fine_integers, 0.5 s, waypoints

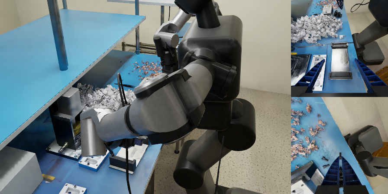R 173 -315 34, -21 -14 -97, -85 51 11, 8. L 238 240 111, -5 -74 -67, -100 7 0, 102. Camera -49 917 755, 26 -81 -54, -95 -30 0
17318,-31507,3351,14447,-25013,183,759,23790,23968,11127,16493,-17790,7426,10198

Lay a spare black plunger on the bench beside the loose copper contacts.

17912,-32602,1602,14756,-25005,216,118,23778,23953,11129,16488,-17788,7421,10213
